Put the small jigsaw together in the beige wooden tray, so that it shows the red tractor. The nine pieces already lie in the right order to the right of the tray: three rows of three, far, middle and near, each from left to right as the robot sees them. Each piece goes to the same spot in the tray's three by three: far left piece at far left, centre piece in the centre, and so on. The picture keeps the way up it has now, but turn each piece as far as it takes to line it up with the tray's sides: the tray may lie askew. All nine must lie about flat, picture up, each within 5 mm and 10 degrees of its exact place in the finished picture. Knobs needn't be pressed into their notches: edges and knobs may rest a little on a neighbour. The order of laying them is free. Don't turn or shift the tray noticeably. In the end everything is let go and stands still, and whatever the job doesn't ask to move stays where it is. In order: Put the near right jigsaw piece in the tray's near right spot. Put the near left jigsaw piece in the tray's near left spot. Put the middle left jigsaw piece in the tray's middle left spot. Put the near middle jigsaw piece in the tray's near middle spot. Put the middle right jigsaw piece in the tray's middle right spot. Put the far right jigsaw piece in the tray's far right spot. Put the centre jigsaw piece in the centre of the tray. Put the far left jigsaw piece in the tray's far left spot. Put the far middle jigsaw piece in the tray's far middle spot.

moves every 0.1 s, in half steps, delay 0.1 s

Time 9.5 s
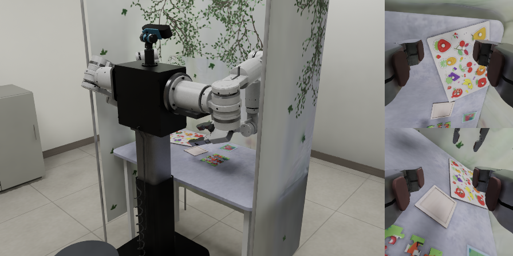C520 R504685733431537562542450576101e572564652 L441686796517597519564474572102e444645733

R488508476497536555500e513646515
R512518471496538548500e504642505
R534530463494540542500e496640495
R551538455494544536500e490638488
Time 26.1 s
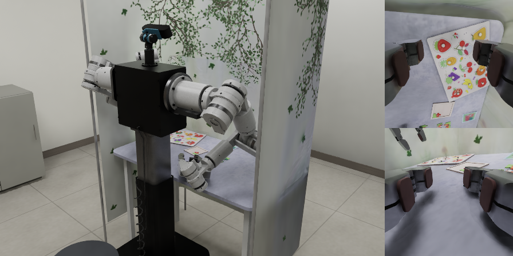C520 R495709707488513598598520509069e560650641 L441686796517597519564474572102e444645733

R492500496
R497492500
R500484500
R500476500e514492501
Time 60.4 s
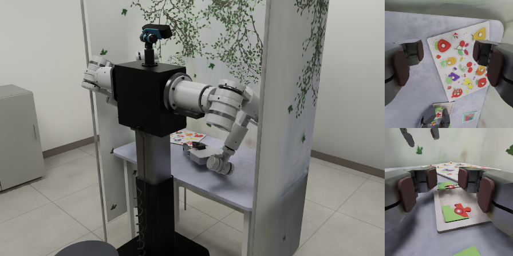C520 R495707746456509589590505544044e573622652 L441686796517597519564474572102e444645733

R501516502502498496500e510520487
R502512499e505512493
hold
hold
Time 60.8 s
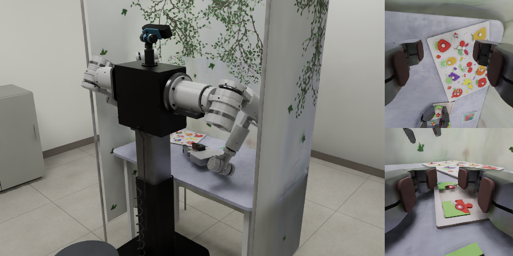C520 R495709746455509589589503545044e575623650 L441686796517597519564474572102e444645733

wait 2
Re500504497
R502500499e506506495
R502500499e506506495
R503502500e502504496
hold
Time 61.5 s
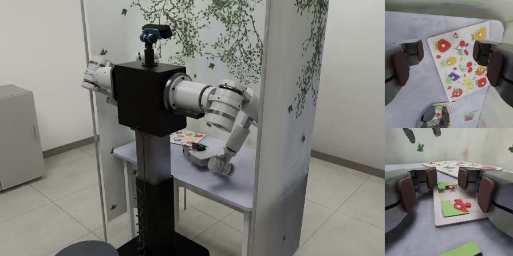C520 R496709746455509589589503545044e575623650 L441686796517597519564474572102e444645733

hold
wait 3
R500500500500500500525
R500500500500500500525
R500500500501500502507
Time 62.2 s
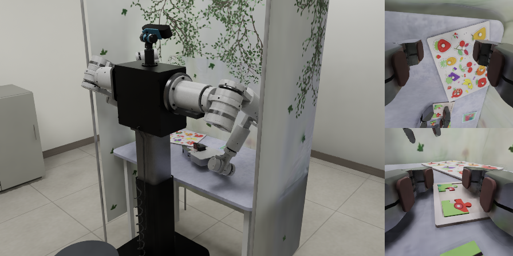C520 R496709746455509589589503545065e576624649 L441686796517597519564474572102e444645733

Re509506492
Re510502494
hold
hold
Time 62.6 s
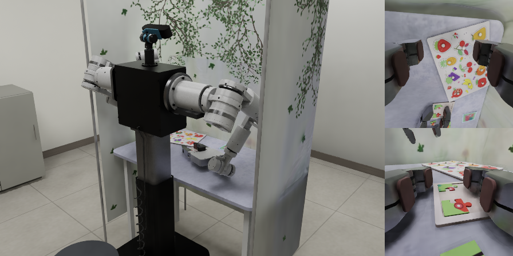C520 R496709746455509589589503545068e576624649 L441686796517597519564474572102e444645733

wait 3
R502488496e501486504
R508468488e500464513
R510466487e500460516
R505484493e499478508
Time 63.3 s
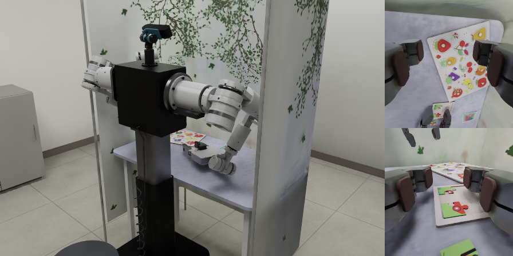C520 R497706745455509589589504545068e577621650 L441686796517597519564474572102e444645733

hold
hold
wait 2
R505504488e498498501
R523512459500498500500e493500504
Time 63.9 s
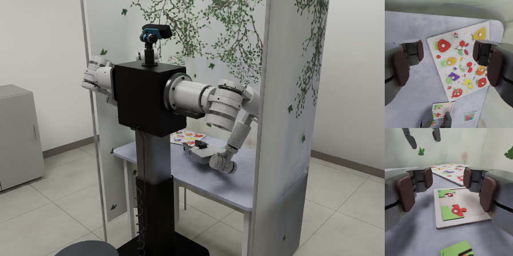C520 R498704744455509589589503545068e576619651 L441686796517597519564474572102e444645733

R544520426497494500500e490502503
R560520407497492500500e487504503
R566510408498492501500e484510503
R555502422498494501500e487510500
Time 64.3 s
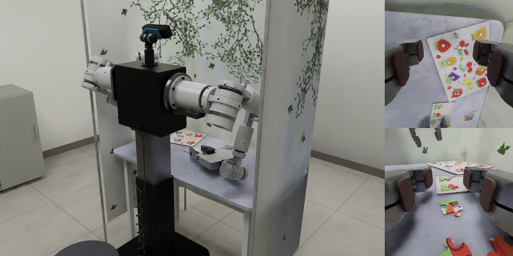C520 R508707728452509587588505548068e574620651 L441686796517597519564474572102e444645733

R537500451500496500500e493506501
R514502480e497502500
R502502496
hold
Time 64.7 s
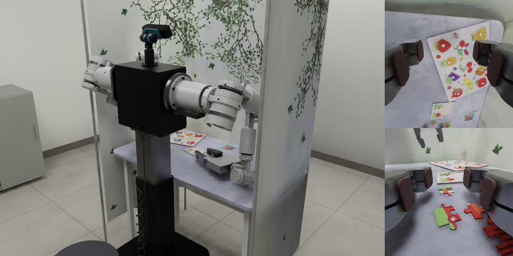C520 R515707720450509586586505550068e573621651 L441686796517597519564474572102e444645733

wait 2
R500508500500500497500e503504497
R500528500e507520489
R500532500502498496500e507526486
R500516500e504514492
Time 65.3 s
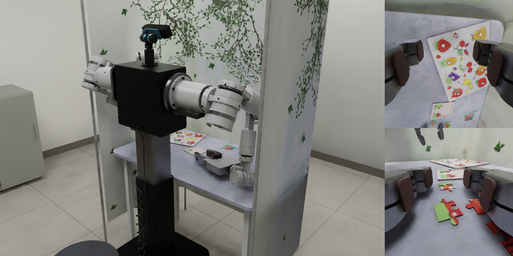C520 R514710720449509586586504551068e573623650 L441686796517597519564474572102e444645733

hold
hold
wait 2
R502502499500500500494
R502502499500500500494
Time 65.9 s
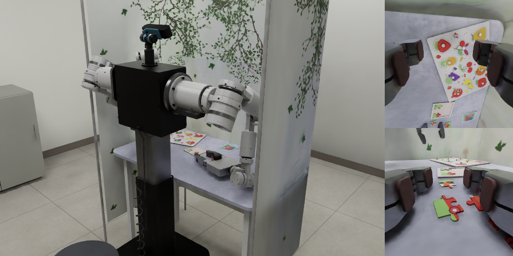C520 R514711720449509585586503551064e573624650 L441686796517597519564474572102e444645733

hold
hold
hold
hold
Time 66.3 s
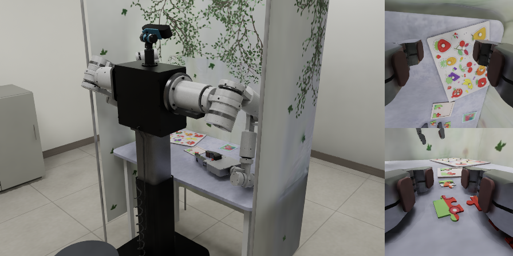C520 R514711720449509586586503551062e573624649 L441686796517597519564474572102e444645733

R500500500500500500494
R500500500500500500494
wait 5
R500500500500500500493
R500500500500500500493
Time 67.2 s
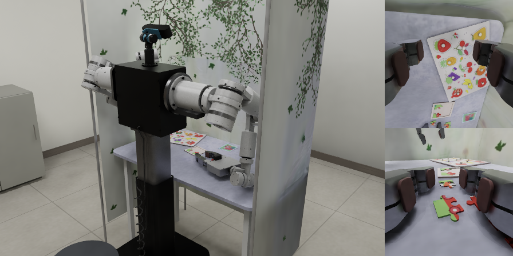C520 R514711720449509585586503551051e574624649 L441686796517597519564474572102e444645733

hold
hold
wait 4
R500500500500500500495
R500500500500500500495
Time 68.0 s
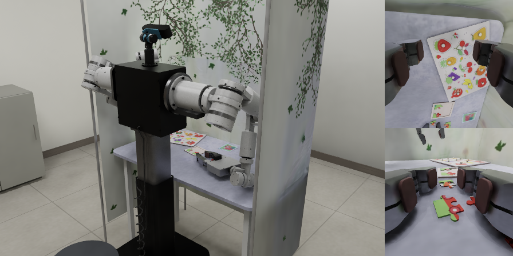C520 R514711720449509586586503551047e574624649 L441686796517597519564474572102e444645733

hold
hold
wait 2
R500500500500500500493
R500500500500500500493
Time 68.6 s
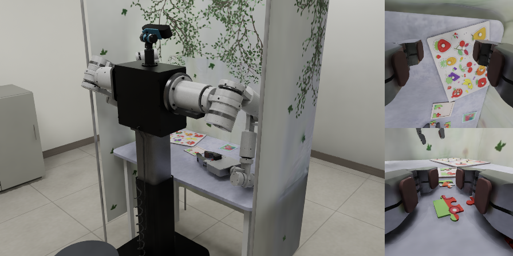C520 R514711720449509586586503551039e574624649 L441686796517597519564474572102e444645733

R500500500500500500507
hold
hold
hold
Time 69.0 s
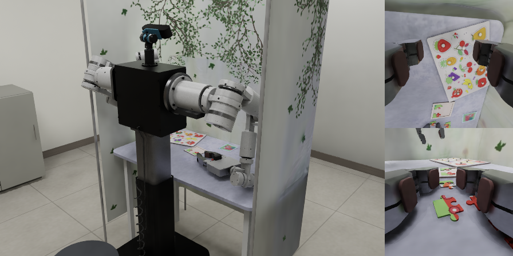C520 R514711720449509586586503551036e574624649 L441686796517597519564474572102e444645733

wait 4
R498488504e503490503
R494466515e508466509
R493460516e509460511
R498476510e505478506
R500494503
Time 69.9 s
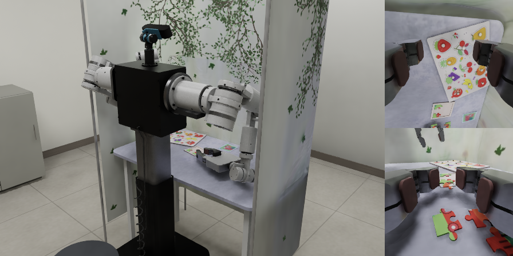C520 R513706722449509586586503551035e575619651 L441686796517597519564474572102e444645733

hold
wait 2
R492502515500502500500e498502501
R471506556501508502500e494506502
R452506598501514502500e493512504
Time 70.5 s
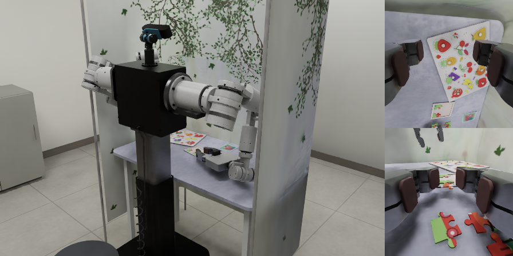C520 R513706723450509586586503550035e575618651 L441686796517597519564474572102e444645733

R446502616500518503500e491510505
R456494608500518506500e491512505
R472494569498510504500e494508502
R489496527e498500501
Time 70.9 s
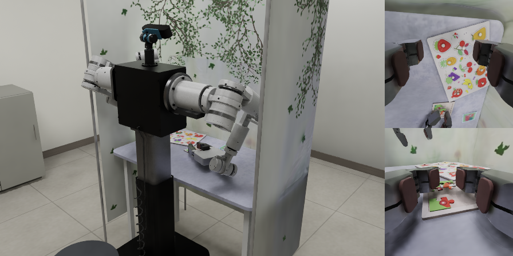C520 R502707747460509591592505539035e573621652 L441686796517597519564474572102e444645733

R500498506
hold
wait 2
R500504500e503504497
R500510500500500497500e509512489
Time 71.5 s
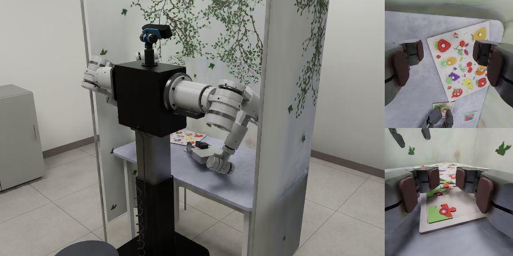C520 R501707749461509592592505539035e573621652 L441686796517597519564474572102e444645733

R502512499502500496500e512514487
R504506499e506508492
hold
hold
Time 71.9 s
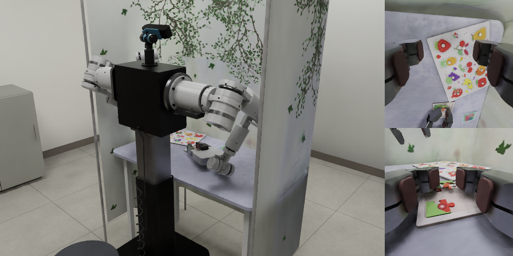C520 R502708748461509592592503539035e575623650 L441686796517597519564474572102e444645733

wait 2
Re502500499
R500500503e507502496
Re509502495
Re505500496
hold
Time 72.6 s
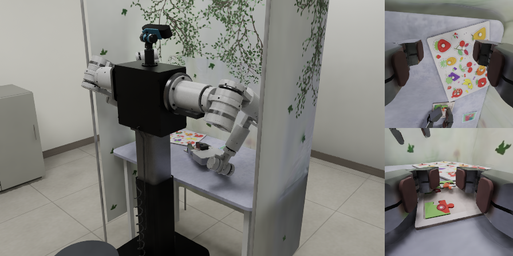C520 R502708749461509592592503539035e575623650 L441686796517597519564474572102e444645733

hold
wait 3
R500502500500498500534
R500500500500498500534
R501500502500500500510
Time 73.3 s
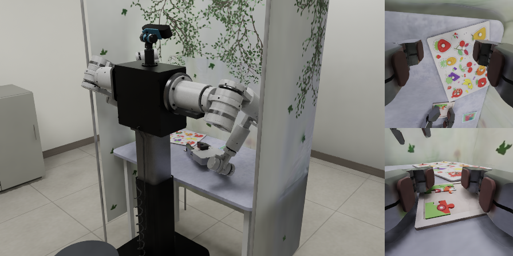C520 R502708749461509592592503539064e576623650 L441686796517597519564474572102e444645733

Re508504494
Re508504494
hold
hold
